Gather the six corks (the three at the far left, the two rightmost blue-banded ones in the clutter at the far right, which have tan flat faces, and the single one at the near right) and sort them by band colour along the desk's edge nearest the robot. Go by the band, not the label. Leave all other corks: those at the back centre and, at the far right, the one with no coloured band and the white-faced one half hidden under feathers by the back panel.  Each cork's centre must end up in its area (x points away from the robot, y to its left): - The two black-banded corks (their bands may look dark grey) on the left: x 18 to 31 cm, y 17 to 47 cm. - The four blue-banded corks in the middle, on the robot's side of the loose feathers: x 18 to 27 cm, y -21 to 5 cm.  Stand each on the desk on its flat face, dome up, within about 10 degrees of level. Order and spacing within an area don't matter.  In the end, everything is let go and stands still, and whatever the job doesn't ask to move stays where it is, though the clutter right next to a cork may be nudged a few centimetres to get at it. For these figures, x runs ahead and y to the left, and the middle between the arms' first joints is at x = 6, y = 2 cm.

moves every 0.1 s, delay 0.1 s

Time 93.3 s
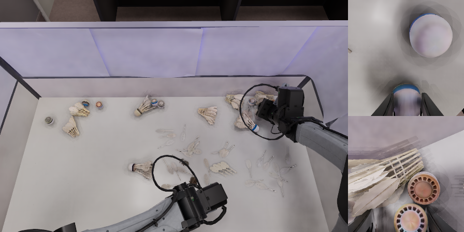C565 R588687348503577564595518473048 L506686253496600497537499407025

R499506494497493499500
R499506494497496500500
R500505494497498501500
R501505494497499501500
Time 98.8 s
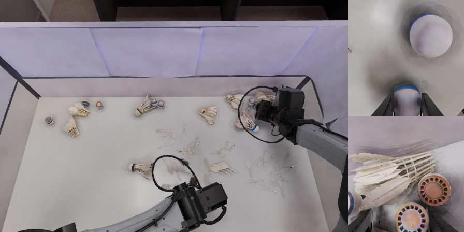C565 R587687348500575566596518480052 L506686254496600497537499407025

R509499493488507497500
R510498495489507497500
R511496497491507496500
R510496498495506496500
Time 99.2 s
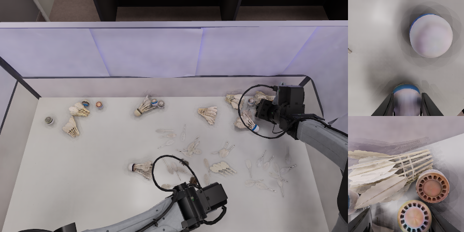C565 R588687347501581558596516476053 L506686254496600497537499407025

R509495499497505496500
R508495501499505497500
R508495501499505497500
R507495501499504497500
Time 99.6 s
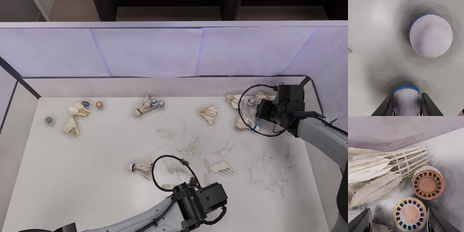C565 R588687346502582557595515474053 L506686254496600497537499407025

R507495502499504497500
R507495502500504497500
R507495502500504497500
R507495502500504497500
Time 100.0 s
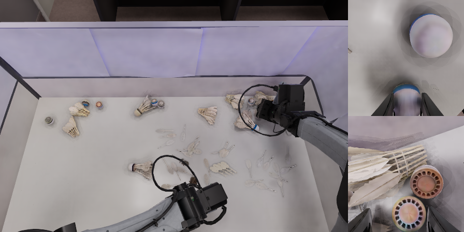C565 R588687346502583556595515474053 L506686254496600497537499407025

R507495502500504497500
R506495502500504497500
R507495502500504497500
R507495502500504497500
R507495502500504497500
R507495502500503497500
R507495502500503497500
R506495503500503497500
R506495503501503497500
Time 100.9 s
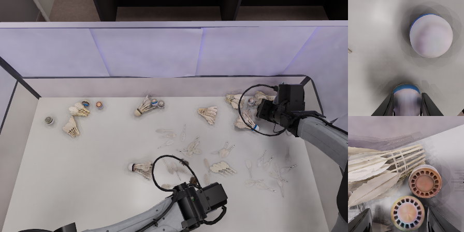C565 R589687346503583556595514473053 L506686254496600497537499407025

R505495503501503497500
R505495504501503497500
R505495504501503497500
R506495504501503497500
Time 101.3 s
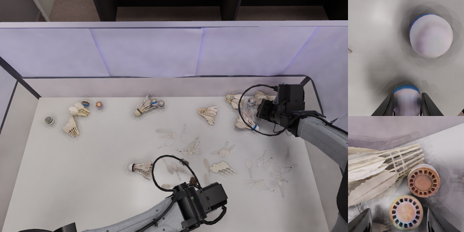C565 R589687346504583555595514473053 L506686254496600497537499407025

R506495504501502498500
R506495504501502498500
R504495504502502498500
R503495504
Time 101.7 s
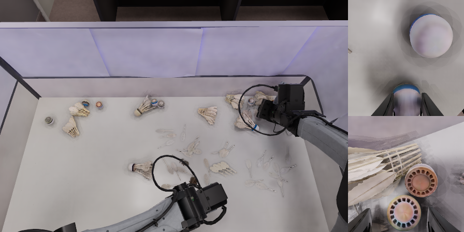C565 R589687346505584555595513472053 L506686254496600497537499407025

R503495504
R503495504
R503495504
R503495505
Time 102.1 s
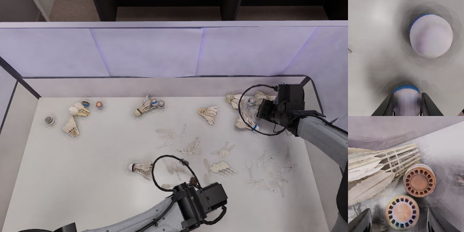C565 R590687346506584555595512471053 L506686254496600497537499407025

R502495505
R501495504
R500495504
R500495504
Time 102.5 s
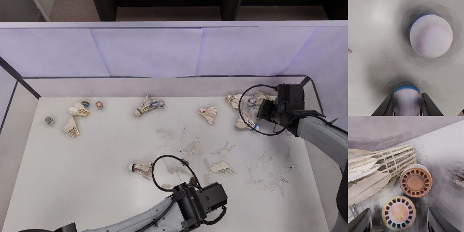C565 R590687346507584555595511470053 L506686254496600498537499407025

R500495504
R500494505
R500494505502500502500
R501492506502501503500
R501491507502501504500
R501490508502502504500
R501490508503501505500
R499490508503500504500
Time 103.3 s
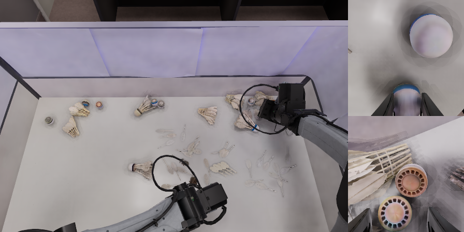C565 R591687345507585553594512468053 L506686254496600498537499407025

R498490508504500504500
R498491508504499503500
R498491508504499503500
R498491508504499503500
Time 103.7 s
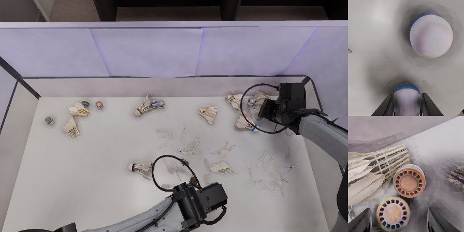C565 R591687345507585553593513467053 L506686254496600498537499407025

R498491508504499503500
R498491508504499503500
R498491508504499503500
R498491508504499503500
R498491508503499502500
R498491508503499501500
R498492507503499500500
R498494505
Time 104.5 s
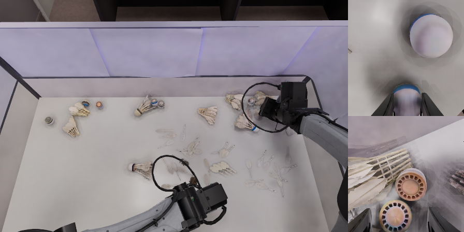C565 R591686346505584554593515467053 L506686254496600498537499407025

R498495504
R498495504
R498495504
R498495504
R499495504
R500496503
R500497502
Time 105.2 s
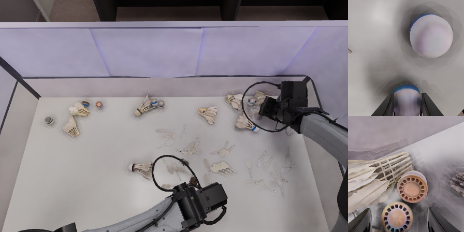C565 R591686347505584554593516467053 L506686254496600498537499407025

R500497502
R500497502
R500497502
R499497502
R499497502
R500497502
R501497502
R500497502
R500497502
R500497502501499500495 L500500500500501500518
R500497502501499500495 L500500500500501500518
R499497502501499500490 L500498500500501500511
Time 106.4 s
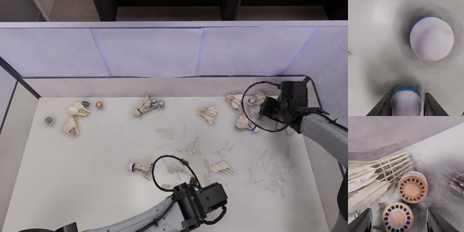C565 R591686347505584554593516467048 L506688254496600497537499407042

R499498502501499500490 L500491500
R500498501501500500490 L500490500
R500498501501500500490 L500490500
R500498502501500500490 L500490500
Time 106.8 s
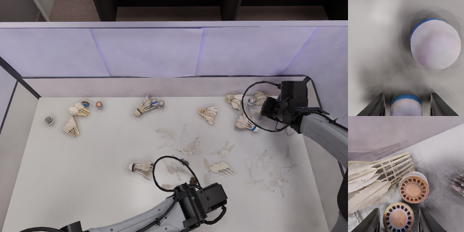C565 R591686347505584554593516468033 L506688254495600497537499407042

R500498501501500500490 L500490500
R500498501501500500490 L500490500
R500498501501499500490 L500490500
R500498501501500500490 L500490500
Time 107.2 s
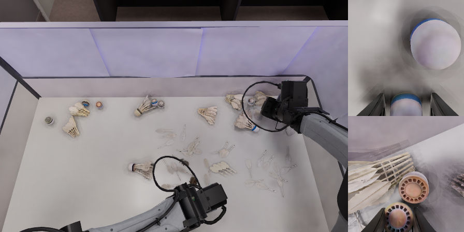C565 R591686347505584554593516468025 L506688254495600497537499407042

R500498501501500500495 L500490500
R500498501501500500495 L500490500
R500491500501500500495 L497486499
R500485499501500500505 L495481498
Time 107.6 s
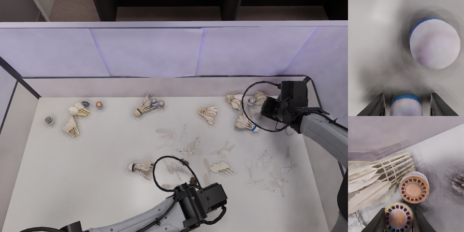C565 R591686347504584554593516468025 L506688254495600497537499407042

R500469496 L489469496
R500453493 L483458494
R498437490 L478452493501499498500
R497427488 L475451493501499497500
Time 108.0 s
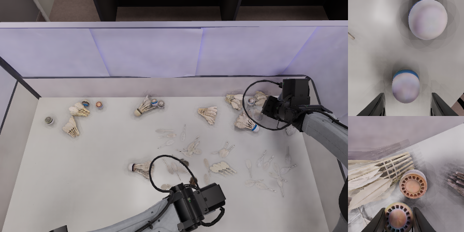C565 R591679346504584554593516468025 L503679252497600498536499407042

R487434482503499505500 L477458499502499493509
R477448474501498510500 L479465505503500489509
R465467469499497515500 L485474511504500485505
R457479468499496518500 L494478518505499482500
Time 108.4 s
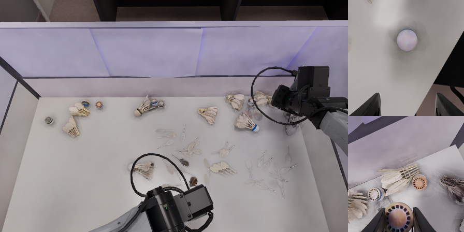C565 R587659343499581559592523470025 L494667251503600500536499407051

R456489468498496519500 L503482518506500480500
R456491468498497520500 L507483518506500479500
R456488471500497520500 L508483518506501478500
R457485473501497520500 L508481518506501478500
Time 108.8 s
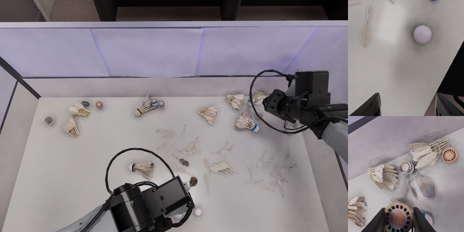C565 R574657335482581556588539472025 L491664256517598505537499407051

R457481475503497520500 L509479519507501477500
R456480477504497521500 L509478519507501476500
R457481477504498521500 L509478519507501476500
R457480478505497521500 L509477520507502476500
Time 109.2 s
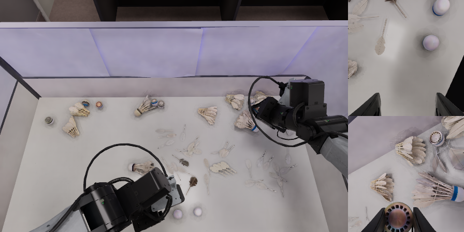C565 R560653327464575556579556475025 L488660261535593511538497408051

R457479478505497521500 L510475520507502475500
R458479479505497521500 L511475519507502476500
R457478479505497521500 L511474518508502476500
R457477479505498522500 L511473519509502475500
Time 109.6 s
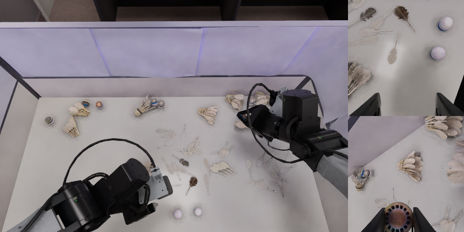C565 R549650321451567556569569478025 L487657265548586515538495408051

R459477480505498521500 L509473518509502475500
R459476480505498521500 L509471520509502475500
R459475480505498522500 L510468520509503475500
R460476480505498521500 L510468519509503475500
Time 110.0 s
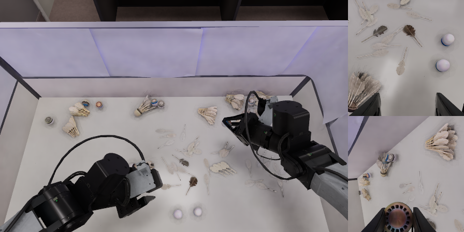C565 R537647314438556556556581481025 L485654270562576520538493408051

R460476479506497522500 L508468518510503475500
R460474480506498522500 L507467517510504474500
R462473480506498522500 L507466517511504475500
R462471480506498523500 L507464518511504474500
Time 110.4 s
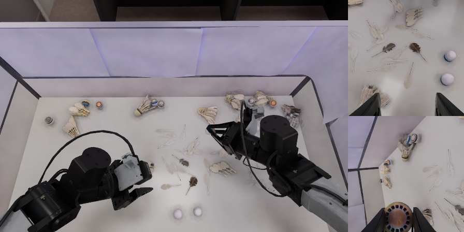C565 R524644307427543553540590483025 L484651275574563524538491408051

R463470481507499523500 L507463518512504474500
R465471481507499522500 L506463517512503475500
R464471482507500522500 L505461517512503474500
R467474484506501522500 L504460516511503474500
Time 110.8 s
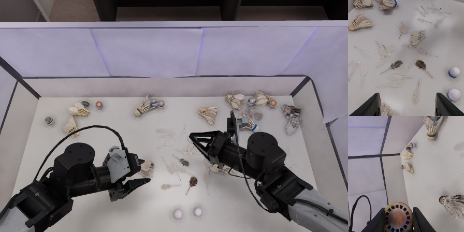C565 R511638299418526551523597487025 L483647280583548528536491407051

R470480487505501520500 L503460515511503475500
R482486492503502515500 L504465510509503480500
R486489496503503513500 L505469509509503481500
R488491498503503511500 L504473509508503482500
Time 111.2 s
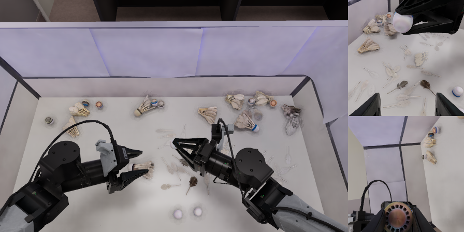C565 R502634296414512550508599489025 L483640284590531531535491407051

R486496497503502509500 L502477511507502483500
R488499497502501507500 L501478510507502485500
R493497499502502506500 L504479508507502486500
R496496501503502505500 L507481507506502488500
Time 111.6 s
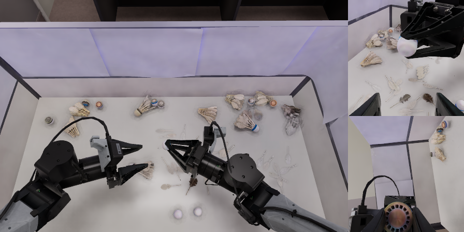C565 R497635295413507549502599489025 L483638287593520532534491406051

R497496502503502504500 L509484506505502490500
R498497502503502503500 L507486505505502491500
R499496501502502503500 L508486503505502492500
R500493500502502503500 L509486503505502493500
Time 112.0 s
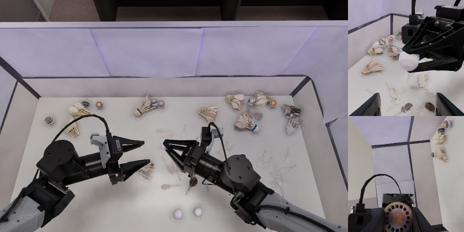C565 R496636295414506550501599489025 L484638290593515532534490406051

R500492499502501502500 L507487502504502495500
R500493499502501502500 L506487501504501495500
R500493499503501502500 L505485501504501495500
R500493499503501502500 L505485501504501495500
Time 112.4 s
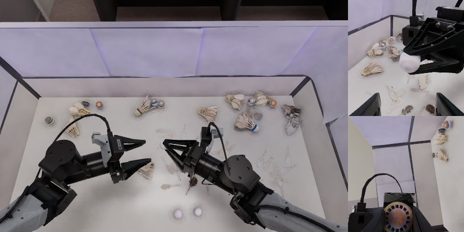C565 R496636295414506550500599489025 L485638290594515532534490406051

R500493499503501502500 L504486502504501495500
R500494499502501502500 L504486502505501495500
R500494499 L504486502505501495500
R501495499 L504486502504501496500
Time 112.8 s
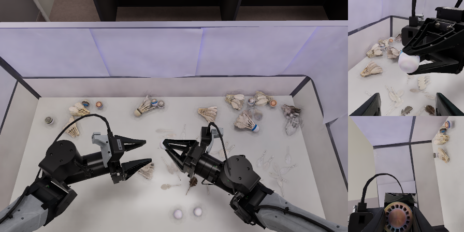C565 R496636295414505550500600490025 L485638290594514532534490406051

R501496500 L504487501504501496500
R501496500 L504487501504501496500
R501496500 L504487502504501496500
R501496500 L504487502504501496500
R501496500 L504487502504501496500
R501497500 L504487501504501496500
R501498499 L504487501504501496500
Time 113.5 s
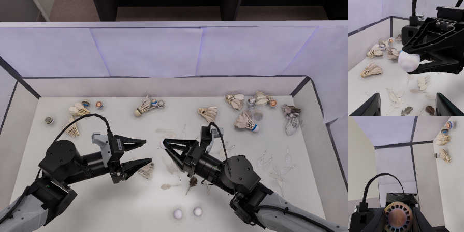C565 R496635295414504551499600491025 L485638290594514532533490406051

L503488501504501496500
L503488502503501496500
L503488502503501496500
L503489502503501497500
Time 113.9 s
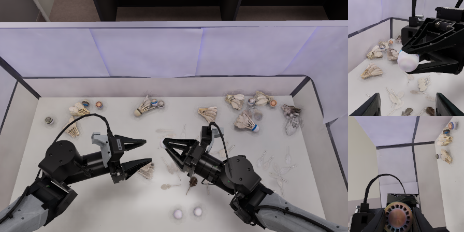C565 R496634295414503551498600491025 L485637290594514532533490406051

L503489501503501497500
L503489501503501497500
L503490501503501497500
L503490501503501497500
L503490501503501497500
L503490501503501497500
L503490501503501497500
L502491501503501497500
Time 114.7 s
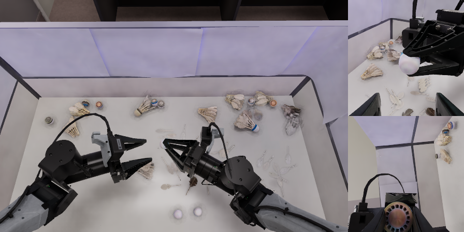C565 R496635295414503551499600491025 L485636290594512532533491406051

L502493500502501498500
L501496499
L501497499
L501498499
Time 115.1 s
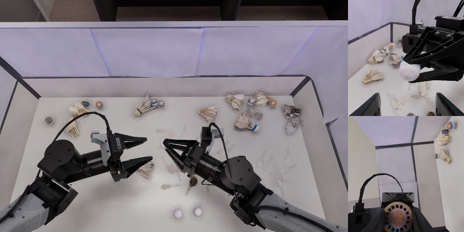C565 R496635295414503551498600491025 L486635290594510532532492406051

L501498499
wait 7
L503500501500501499500
L505500501500502498500
L512501503500504497500
L516501504501506497500
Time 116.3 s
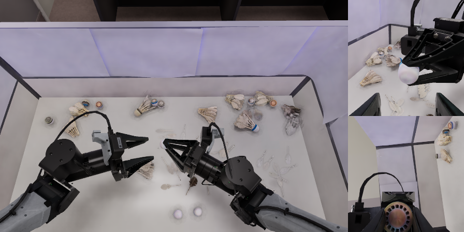C565 R496635295414503551498600491025 L487635291595509530531492405051

L513500503501505498500
L511498502501503498500
L510497501
L511499502501502498500
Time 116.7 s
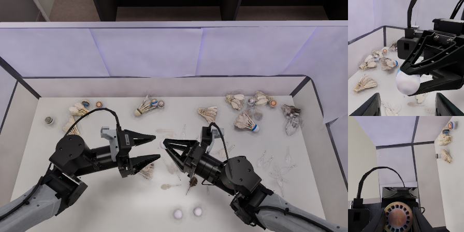C565 R496635295414503551498600491025 L492635292597507525525492404051

L508501503
L506503504
L506501503
L508500503
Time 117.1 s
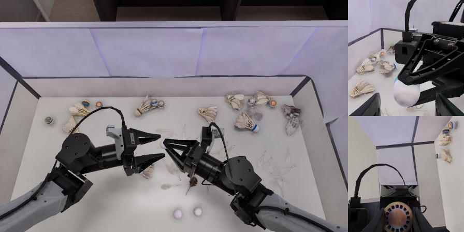C565 R496635295414503551498600491025 L495635293597506524524492403051

L506501503
L504502504
L503503505
L502503505
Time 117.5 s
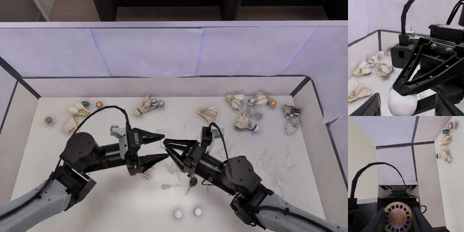C565 R496635295414503551498600491025 L497635292597505522523492403051

L501503504
L499503504
L499503504
L499503504
L499503504
L499503504
L499503504
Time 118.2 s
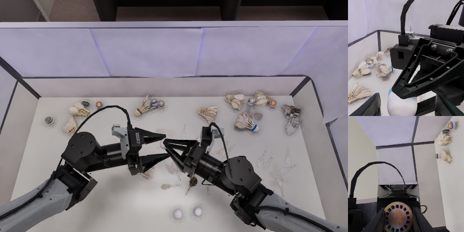C565 R496635295414503551498600491025 L497635293597505522523492403051

L499502503
L499502502
hold
hold
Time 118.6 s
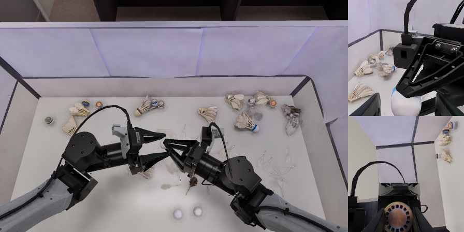C565 R496635295414503551498600491025 L497635293597506524524492403051

hold
L499501500499500501495
L500501500499500501495
L500501500499500501490
L500501500499500501490
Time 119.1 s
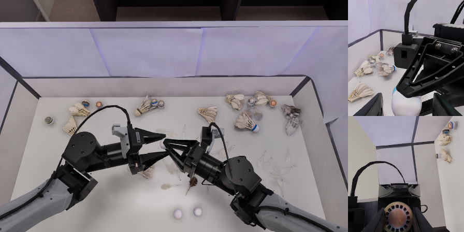C565 R496635295414503551498600491025 L497635293597506524524492403043

L500501500499500501490
L500501500499500501490
L500501500500500500490
L499500500500500500490
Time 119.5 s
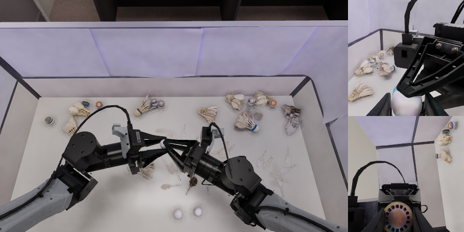C565 R496635295414503551498600491025 L497635293597506524524492403027

L499500500500500500490
L499500500500500500490
L499500500500500500495
L499500500500500500495
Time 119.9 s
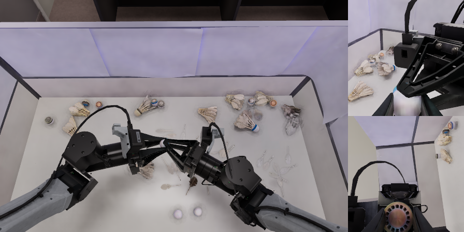C565 R496635295414503551498600491025 L497635293597506524524492403024

R499500500500500500519 L499500500500500500495
R500500500500500500519 L499500500500500500505
R500500500500500500512
hold
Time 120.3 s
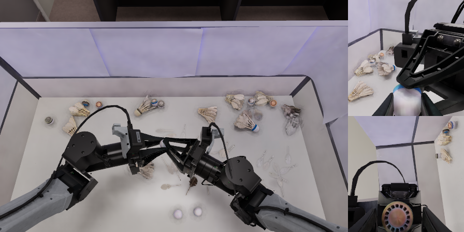C565 R496635295414503551498600491043 L497635293597506524524492403024

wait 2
R504500498 L498500498
R508500495 L495500497
R516499491503500499500 L492504494499500504500
R523497489506500498500 L489507490498500507500
R524496490514499495507 L489514485496499514500
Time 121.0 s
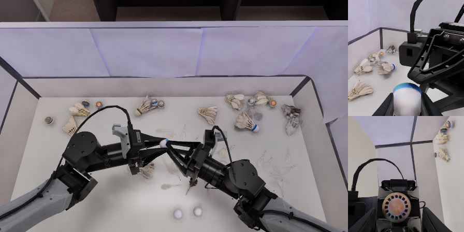C565 R500635292414504551499600491043 L497636293597509524524490404024

R523494493520498493507 L490519482495499519500
R520494495525497491500 L493527480494499524500
R518494495527496490500 L495532479493499527500
R517493494529495489500 L497532477493499528500
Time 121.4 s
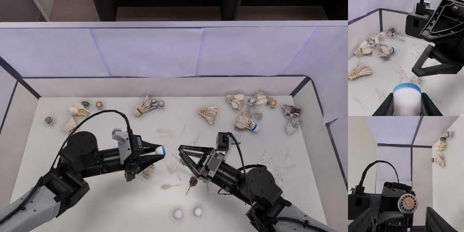C565 R508635290414501552506599509050 L494641288593527524528489404024

R516491494530495489500 L495532477493499529500
R515491493530495489500 L493531477493498529500
R515492493531495489500 L492531477493498529500
R514493493531495488500 L491530475493498529500
